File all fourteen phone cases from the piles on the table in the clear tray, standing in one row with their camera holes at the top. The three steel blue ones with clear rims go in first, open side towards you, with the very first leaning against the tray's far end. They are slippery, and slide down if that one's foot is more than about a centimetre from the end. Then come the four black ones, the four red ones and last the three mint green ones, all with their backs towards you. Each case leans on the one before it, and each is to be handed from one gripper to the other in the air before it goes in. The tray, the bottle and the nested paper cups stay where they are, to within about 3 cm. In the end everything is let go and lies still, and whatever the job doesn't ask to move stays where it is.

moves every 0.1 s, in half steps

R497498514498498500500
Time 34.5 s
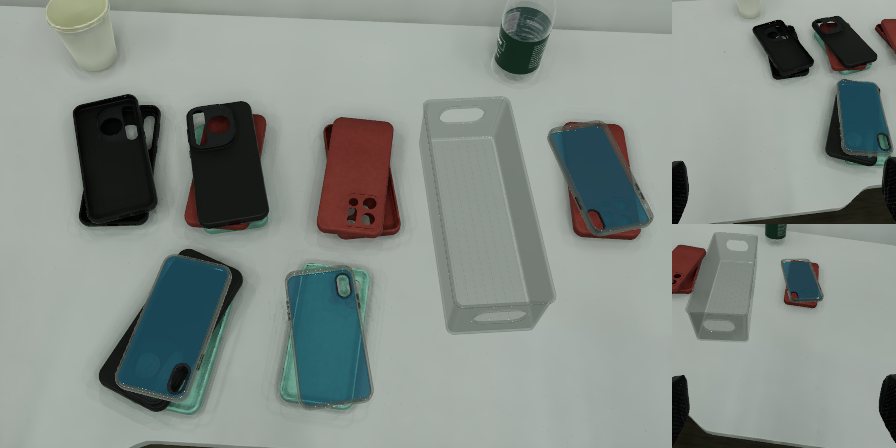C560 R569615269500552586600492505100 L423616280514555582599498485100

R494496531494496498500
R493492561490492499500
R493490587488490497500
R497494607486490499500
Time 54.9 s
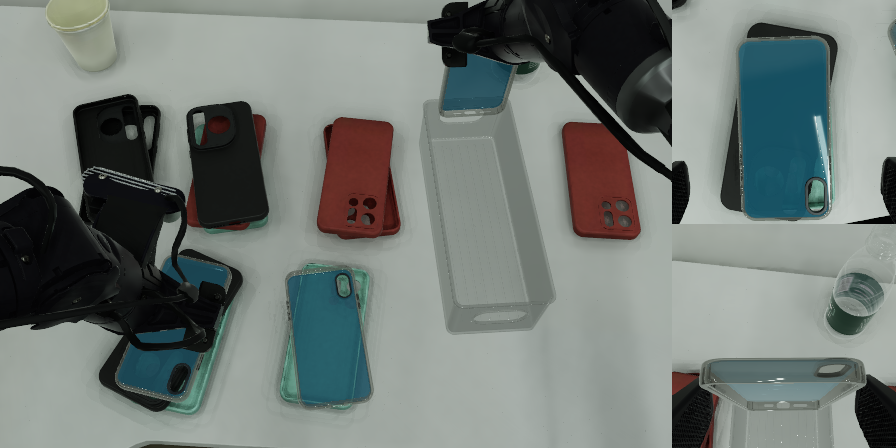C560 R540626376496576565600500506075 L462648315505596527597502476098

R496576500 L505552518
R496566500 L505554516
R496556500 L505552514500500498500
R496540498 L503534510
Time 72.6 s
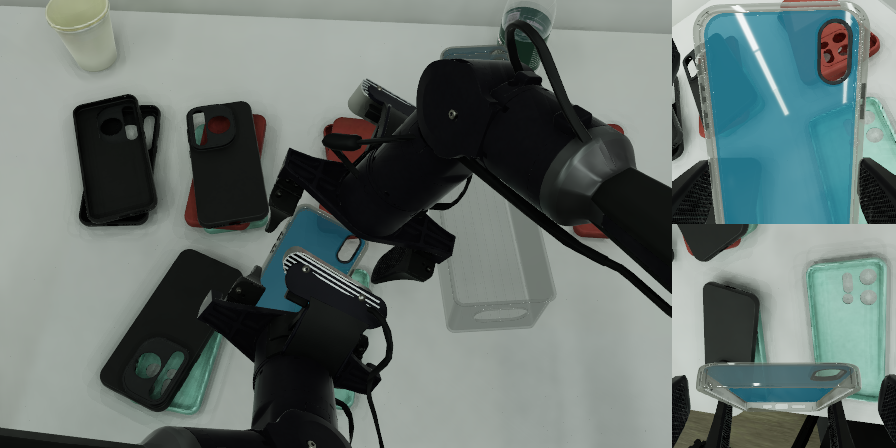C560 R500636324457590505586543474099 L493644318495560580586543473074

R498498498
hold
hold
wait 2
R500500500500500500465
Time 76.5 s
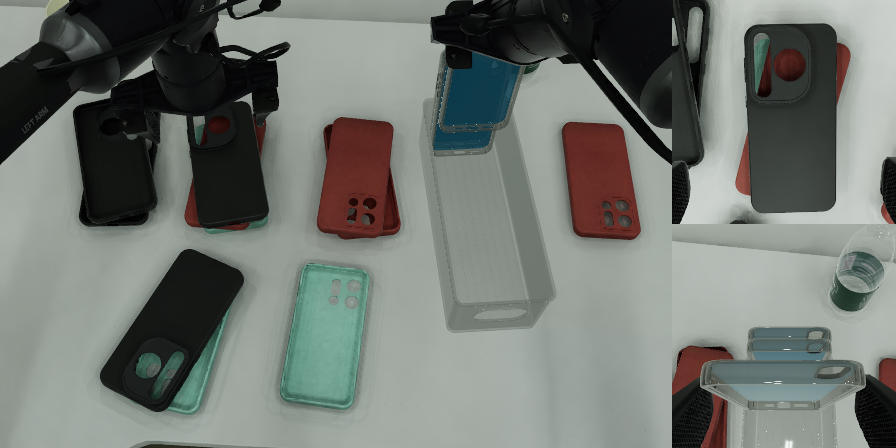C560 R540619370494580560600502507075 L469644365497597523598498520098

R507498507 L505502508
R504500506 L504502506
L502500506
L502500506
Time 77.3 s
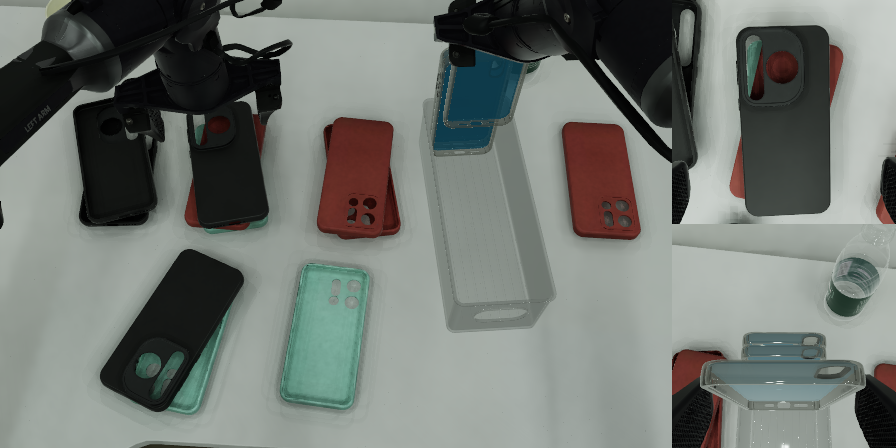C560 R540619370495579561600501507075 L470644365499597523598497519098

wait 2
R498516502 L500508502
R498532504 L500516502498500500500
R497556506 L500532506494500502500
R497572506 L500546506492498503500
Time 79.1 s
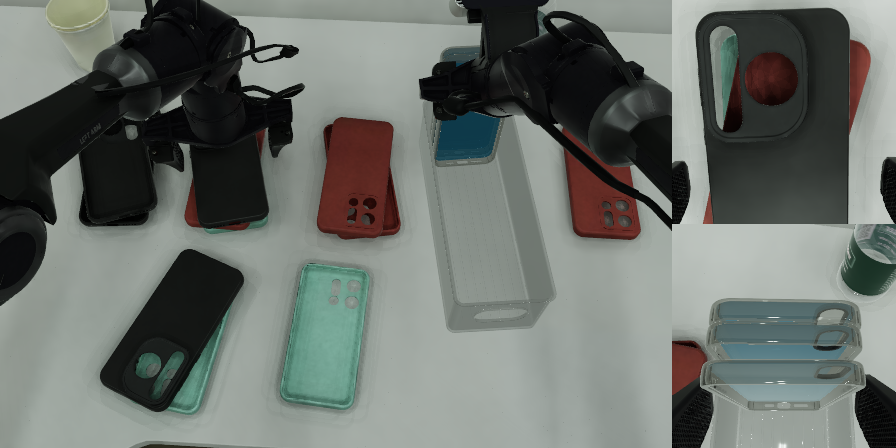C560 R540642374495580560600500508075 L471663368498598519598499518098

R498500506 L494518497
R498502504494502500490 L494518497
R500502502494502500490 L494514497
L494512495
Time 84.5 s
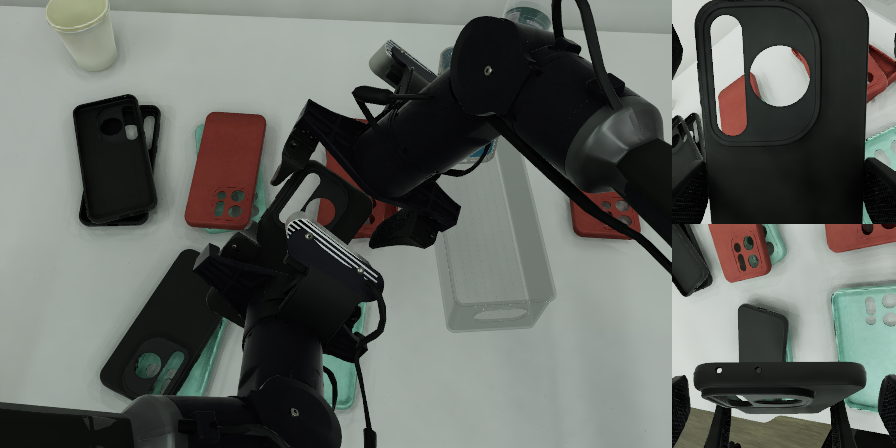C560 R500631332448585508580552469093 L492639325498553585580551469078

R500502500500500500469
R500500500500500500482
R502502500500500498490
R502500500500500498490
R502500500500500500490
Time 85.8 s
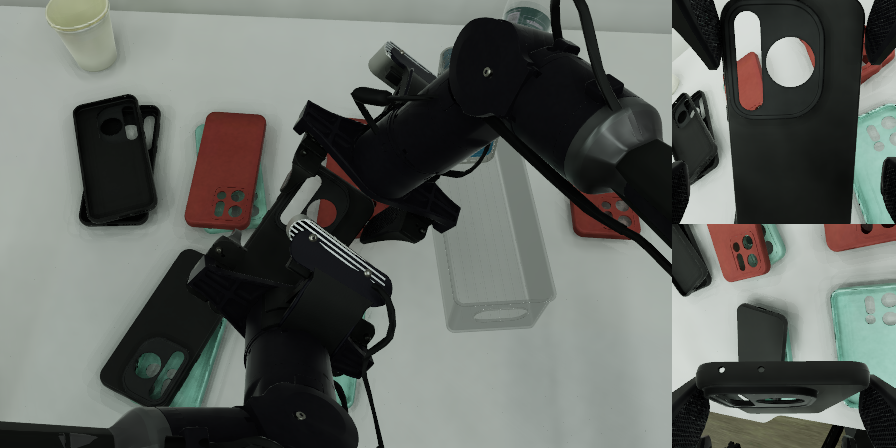C560 R500631332449585509580551470079 L490635319490562578581550470098

R526454552527494488490 L447532508433474517500
R538434571537492485490 L439544513427476516500
R557426586544492476490 L432550508424484508500
R574426592548492470490 L426552504424488502500
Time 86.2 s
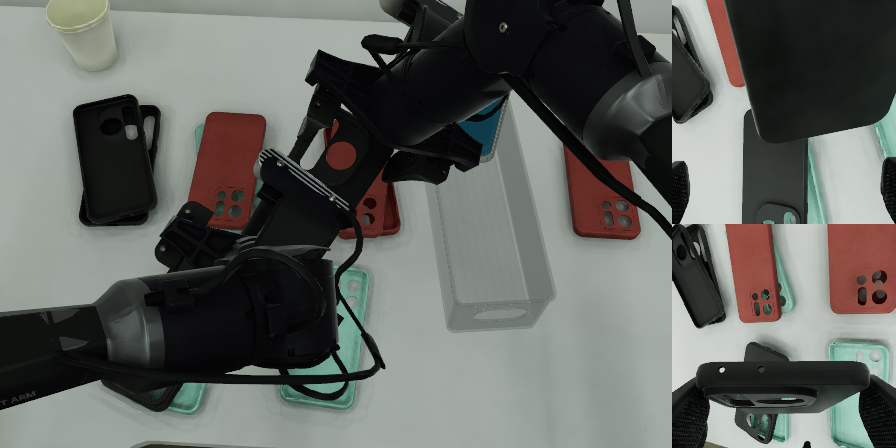C560 R506621343456586525586549484079 L480641322477585547583543463098

R588434593547494464490 L424546500425492490500
R600444592547496460490 L428536498428494480500
R609462587542496454490 L438522497439496469500
R617476587542496450490 L450512496451498464500
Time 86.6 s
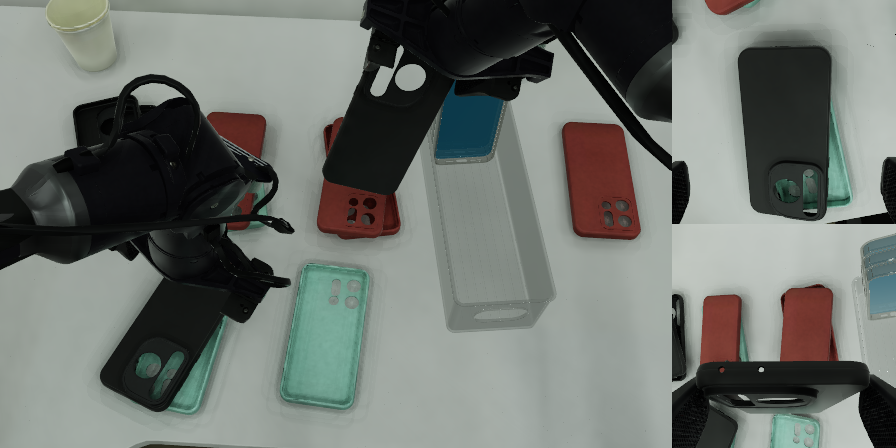C560 R522613357474585545595531497079 L466646322484598510588518457098

R613490579538494449490 L466506497465498467500
R604504572532494451490 L476506496476500472500
R582514551523492460490 L490504497487500483500
R561522537515492467490 L500502498493502491500
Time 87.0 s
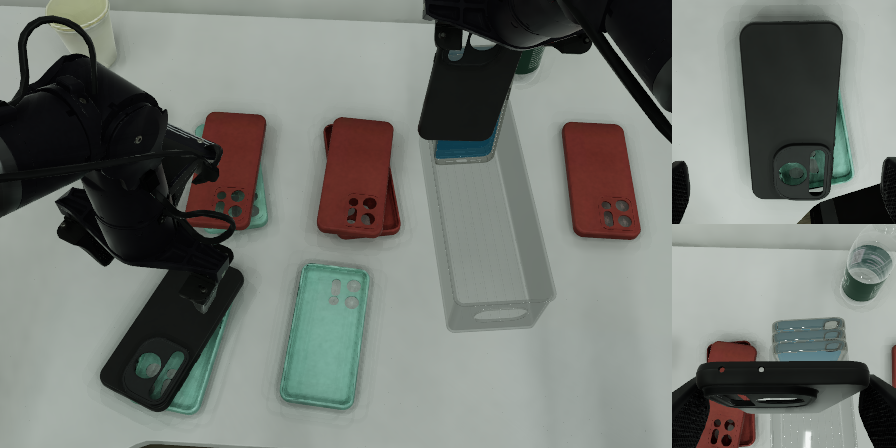C560 R537613366492581558600507504079 L461647322496600497590502457098

R536518523508494479490 L504502498498502494500
R517510515505498490490 L504502500
R509506511 L504502500
R507506509
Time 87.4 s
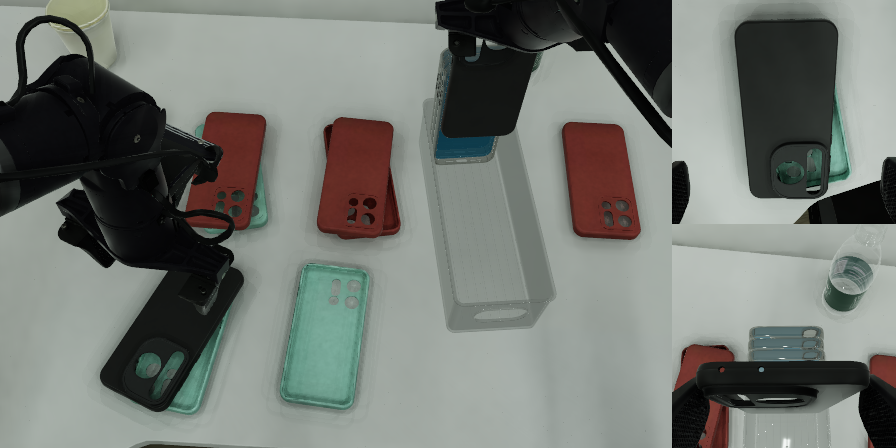C560 R540614367496580560600501506079 L462647322497600496590501457098

R505506510
R505506510
R505506508
R504504506
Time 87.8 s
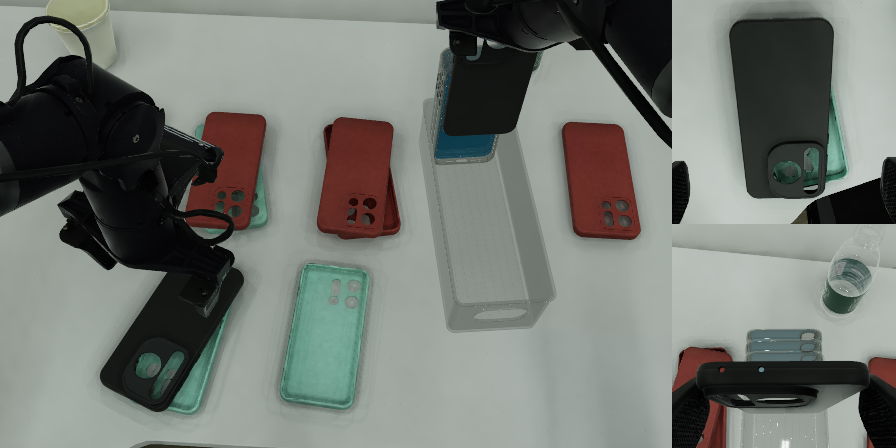C560 R540614368496580560600501506079 L462647321498600496590500456098

hold
hold
hold
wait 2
R498512502 L500506500
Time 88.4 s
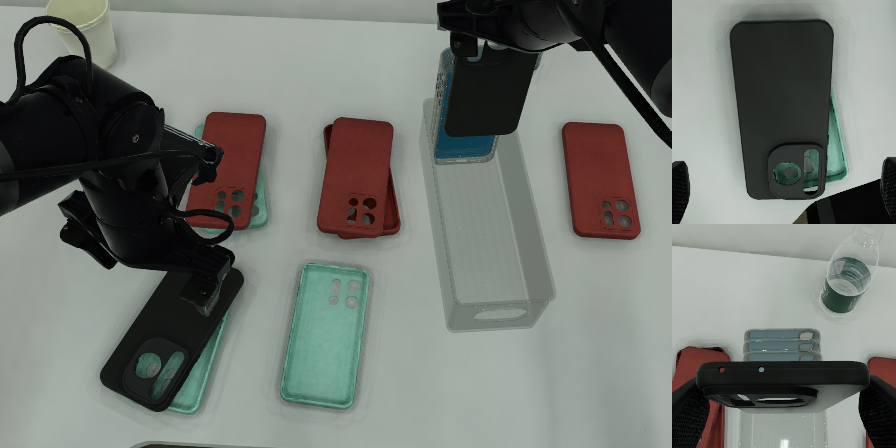C560 R541615369496580560600500506079 L462647321498600496590500456098

R498526502 L498514500
R496548502 L498526498
R496568502 L498536496
R496572502 L498548494
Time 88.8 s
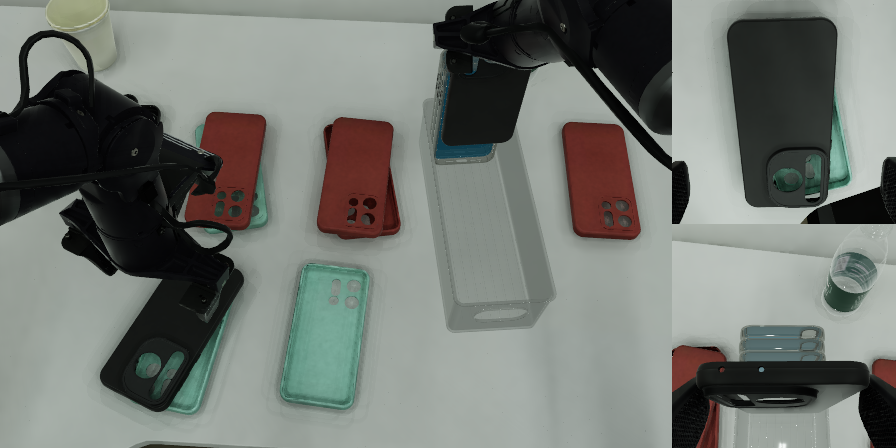C560 R540622369496579561600499507079 L462651321499600497590499456098

R496572502 L498556494
R496562504 L498560494
R498552504 L498558494
R498536502 L498542496
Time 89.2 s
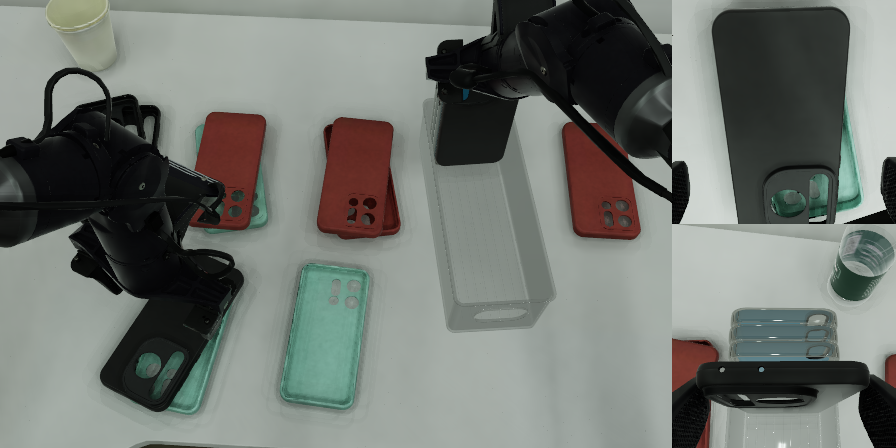C560 R540631370496580560600499507079 L461659320499600497590499456098

R498530504498500502490 L498536498
R500526504 L500534498
R500522502 L498530498
R498520502496502500490 L498528498
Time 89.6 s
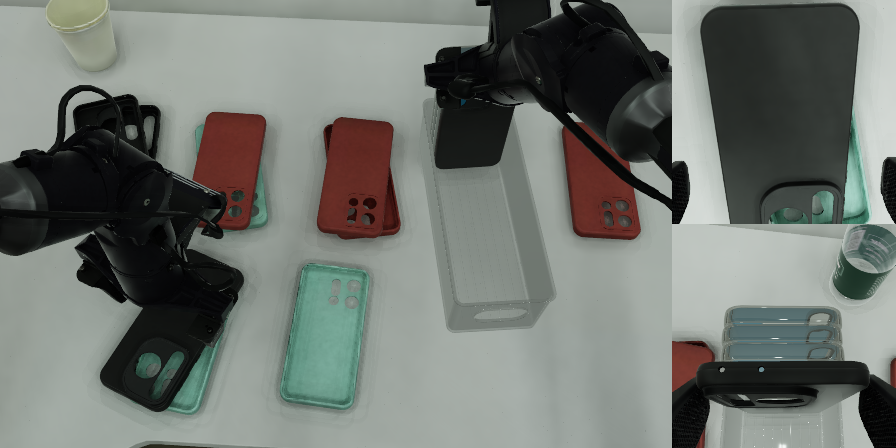C560 R540634371496580561600500507079 L461663320499600497590499456098

R498520502 L498526498
R498514502 L498522498
R498506506496500500490 L498522498
R499500508 L498524498
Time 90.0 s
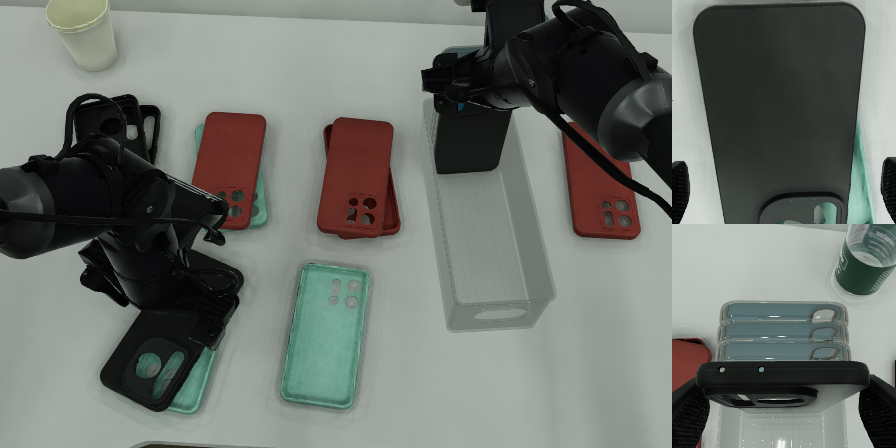C560 R540637372497580559600499507079 L461665320500600497590499456098

R498502506496502500490 L498524498
R500504500494502502490 L498524498
R500502498494502502490 L498518498
L496512498
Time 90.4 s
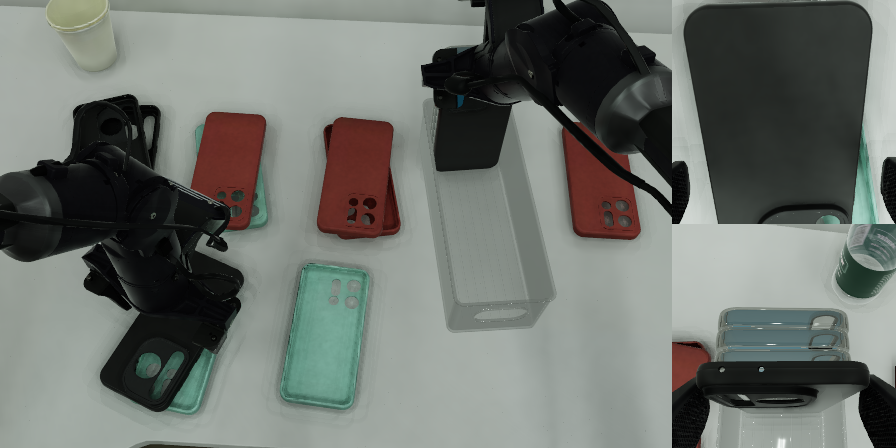C560 R540637373496581559600499507079 L462667320500600497590499456098

R500502496 L496510496
R500502496 L498510496
L498508498
L498508498
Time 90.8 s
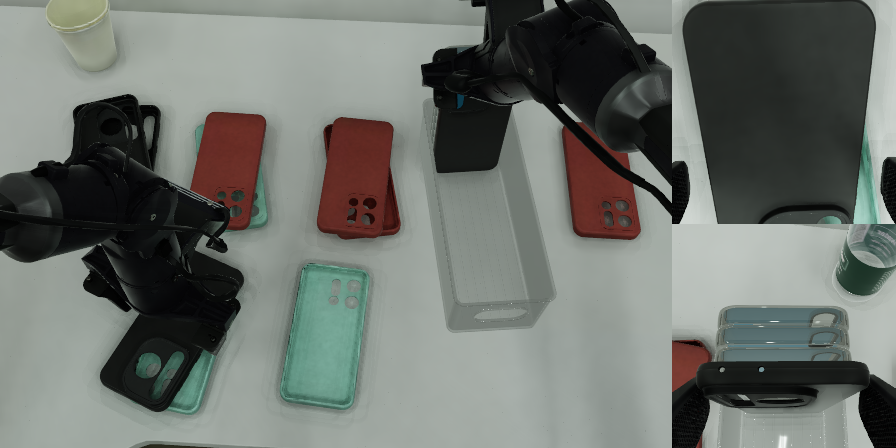C560 R540637373496582558600500507079 L461668319499600496590499456098

L498506498
L498504500
hold
hold
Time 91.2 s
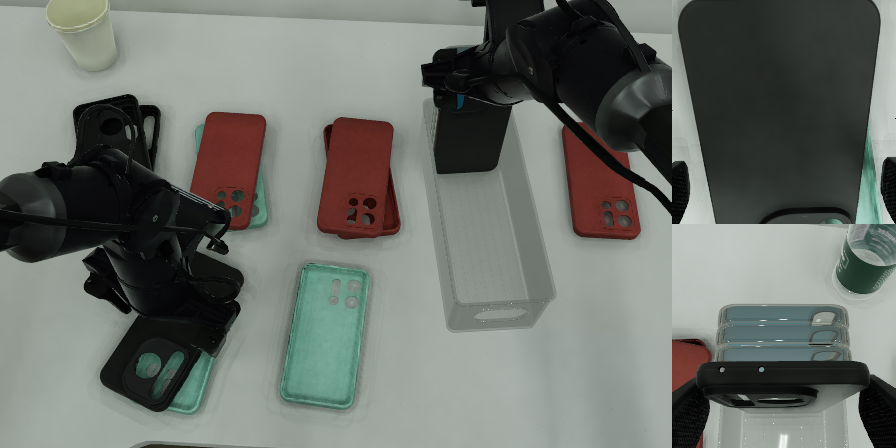C560 R540637373496582557600500506079 L461668319499600496590499456098

hold
hold
R500500500500500500522 L500500500498500500469
R500500500500500500522 L500500500498500500469
R500500500500500500514 L500498500500500500482
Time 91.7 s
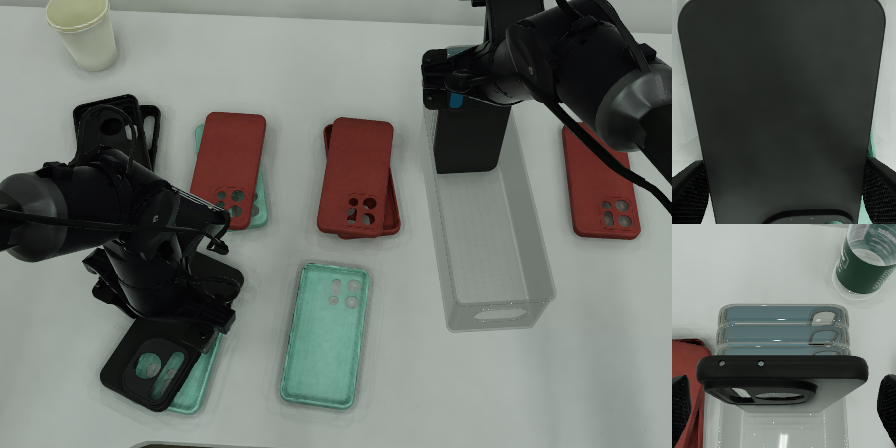C560 R540637373496582557600500506099 L461669319499600495590499456078

L502498502500500500490
L502498502500500500490
L502498502500500500490
R499488490 L502480502
R500474480 L500464500
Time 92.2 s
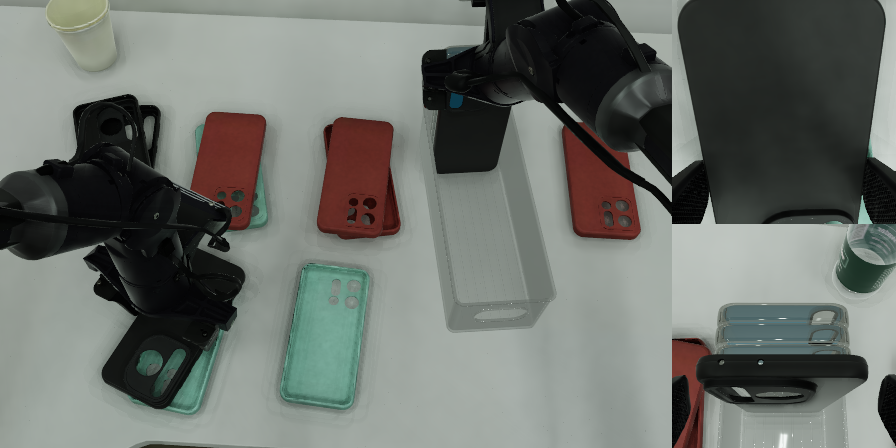C560 R540637373496582557600500506099 L461668320499600496590499456078

R495456460499506508500 L510446505504484496490
R487440443497512518500 L521436510507470491490
R476448432495526535500 L534440517511452487490
R464462429492536547500 L544450519513442483490
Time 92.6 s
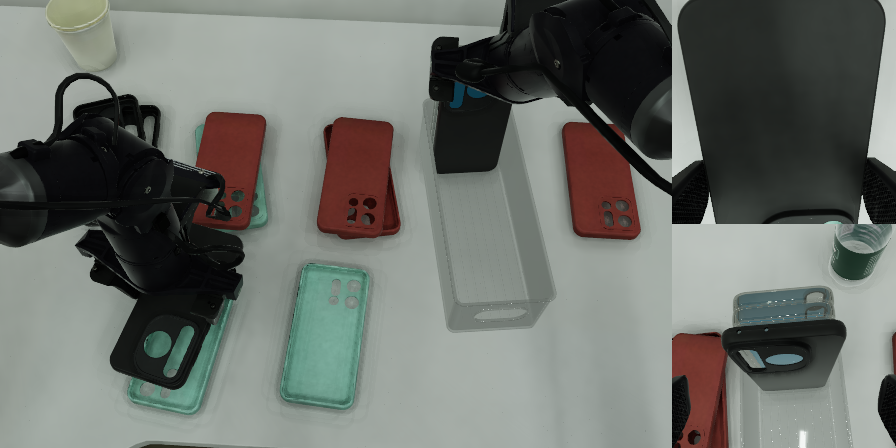C560 R539628365493582557599511497099 L464659323503600501596497472078

R458478429488542555500 L551456516512436479490
R458484431487544557500 L556456518512432475490
R458484433487544557500 L560452521512430471490
R461480437489544559500 L562450525511430467490
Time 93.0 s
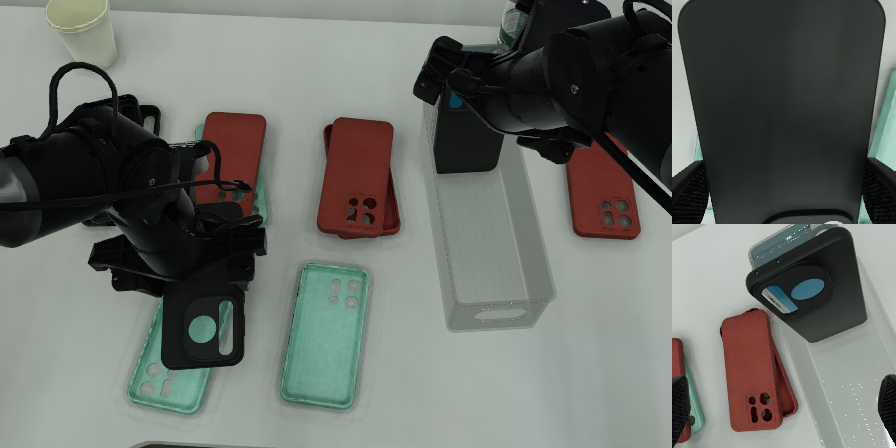C560 R533626354482583553588538471099 L471654325511599509599488509078

R461480439487546557500 L564448523509432465490
R465482439485546557500 L564448523509432463490
R465484439483546558500 L564444521505432461490
R469486438480546556500 L562442519503432460490
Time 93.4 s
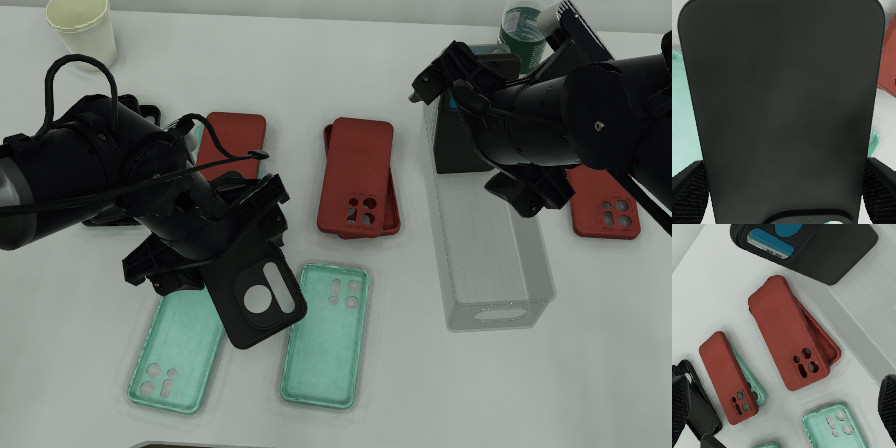C560 R528623344472581552562557446099 L480648329523596519585471544078

R469488438480546556500 L562438517500434456490
R471490438478546554500 L562436517498436454490
R471492440476546554500 L559434515496436452490
R473492442476546552500 L559432513494438452490
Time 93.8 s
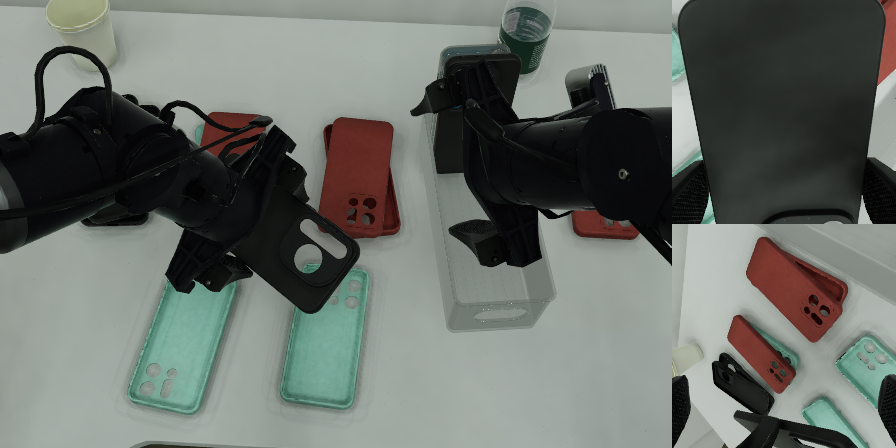C560 R525622336463578551532562428099 L487641331533590527560458568078

R474494446474544550500 L555434510494444454490
R474496448474544550500 L549438510492450456490
R467500459478538544500 L541448507495462464490
R457506467479534538500 L533454505496470470490
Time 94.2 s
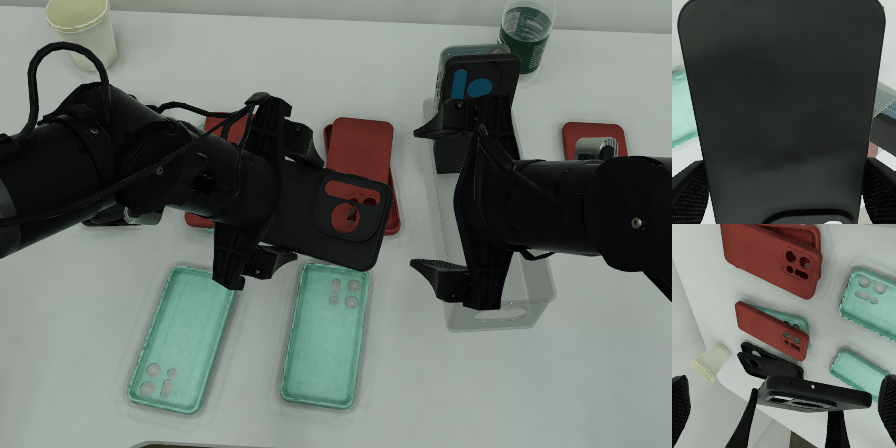C560 R519621328455574550494553415099 L494634333542584535525453585078

R449510488488522525500 L522466502498484480490
R446512502493512515500 L516472501501492486490
R453516512498506506500 L512478499503498492490
R459516513 L510480499503498494490
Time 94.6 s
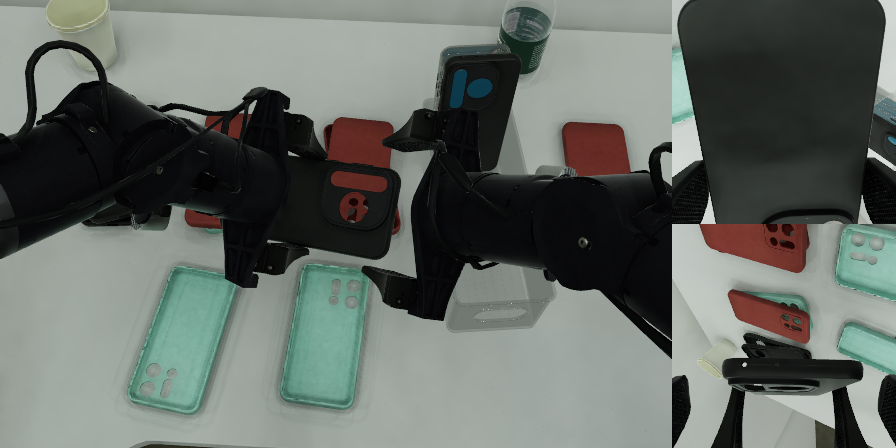C560 R511623327452573550483548414099 L496632333544582536518453586078

R475508510 L510480499503500494490
R487502507 L510480499503500494490
R492500505 L508484499504500496490
R494500502 L506490500
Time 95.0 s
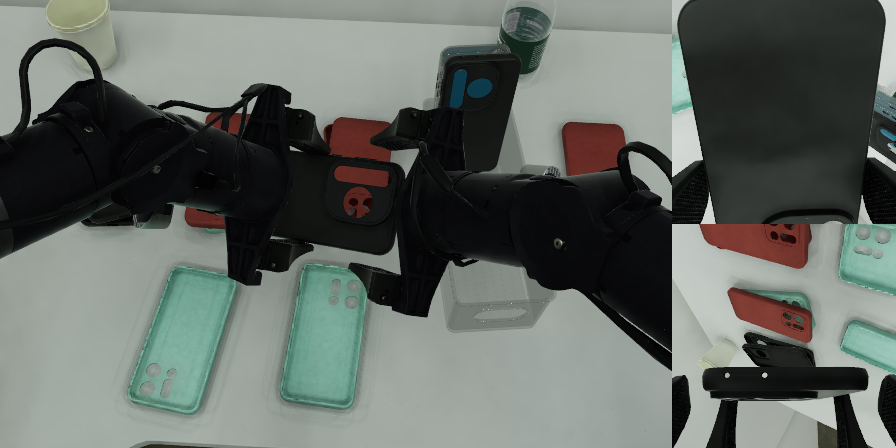C560 R510624328453572550482548414099 L497630333546581537517451586078

R494500502 L502496500
R496500500
hold
hold
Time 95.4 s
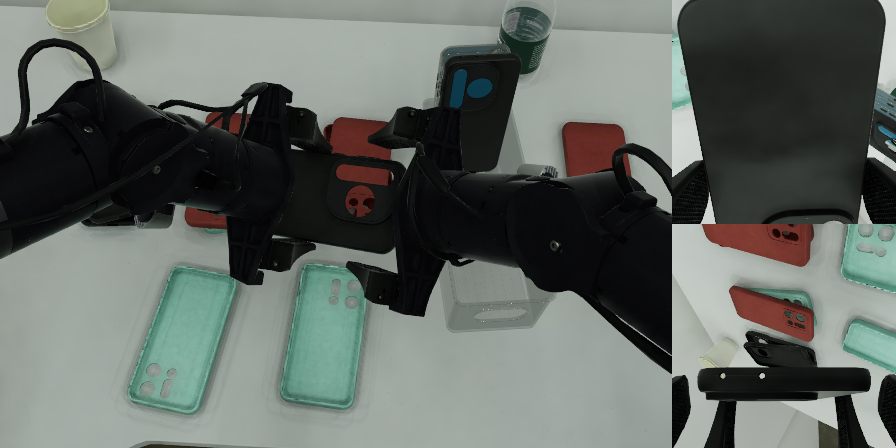C560 R509624328453572551482549414099 L497630333546581537516451586078

hold
hold
hold
R500502500498500500469
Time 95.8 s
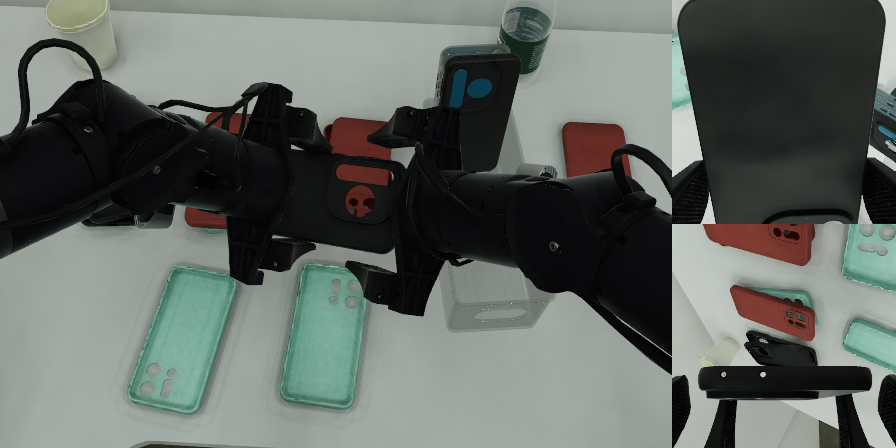C560 R509624328453572551482549415099 L497630333546581537516451586078

R500502500498500500469
R500502500500500500482
R500500500500500500490
R500500500500500500490
R500500500500500500490
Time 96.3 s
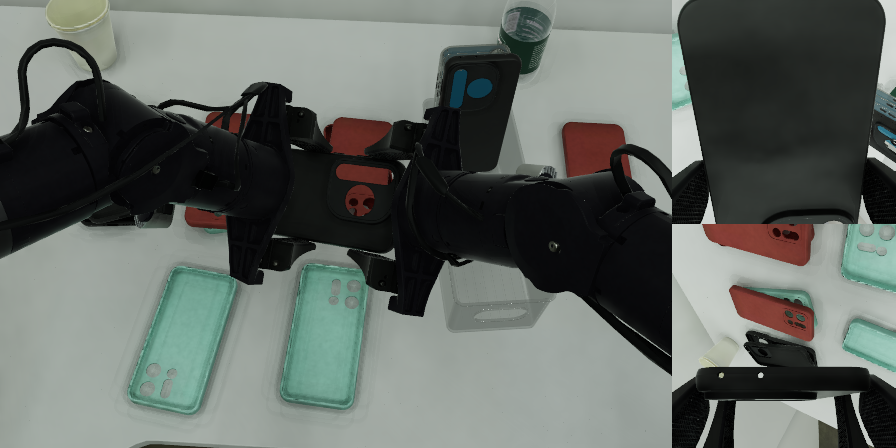C560 R509624328453572551482549415079 L497630333546581537516451586078

L500500500500500500522
L500500498500500500522
L491486493500500500514
L485474487
